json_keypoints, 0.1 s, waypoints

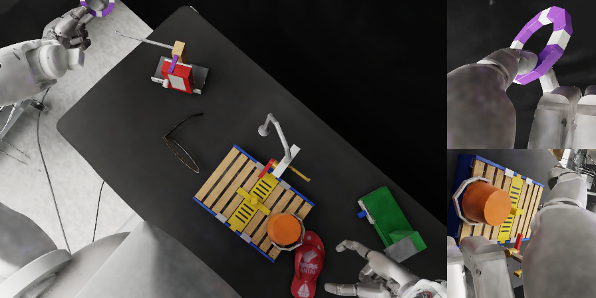R 348 -230 242, -63 37 -69, -76 -8 65, 94, tips -57 -47 198, -57 -158 195, -19 -80 96, 0 -82 92, 20 -87 81. L 423 677 199, 100 -8 -1, 3 57 -82, 8, tips -38 92 190, -37 106 191, -17 78 100, 1 80 93, 21 83 84. Camera 261 25 998, 15 14 -98, 68 -73 0
{"right": {"points": [423.4, -274.3, 324.5, 391.4, -225.8, 205.0, 305.0, -234.9, 278.8], "thumb": [-57.2, -47.1, 197.5], "index": [-56.6, -157.8, 195.4], "middle": [-19.2, -79.7, 96.3], "ring": [0.2, -82.2, 92.4], "little": [20.0, -87.5, 80.8]}, "left": {"points": [303.0, 687.3, 200.5, 423.0, 685.4, 187.3, 422.1, 669.5, 210.2], "thumb": [-37.5, 91.8, 190.3], "index": [-36.9, 105.8, 191.4], "middle": [-16.7, 78.4, 100.4], "ring": [1.1, 79.8, 92.9], "little": [20.8, 82.6, 84.4]}}

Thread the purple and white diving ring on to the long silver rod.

{"right": {"points": [423.4, -274.4, 324.3, 391.3, -225.9, 204.9, 305.0, -235.1, 278.7]}, "left": {"points": [299.1, 692.9, 194.0, 419.0, 688.3, 184.1, 418.2, 676.6, 200.3], "thumb": [-37.5, 91.7, 190.4], "index": [-36.9, 106.0, 191.5], "ring": [1.2, 79.7, 92.9]}}
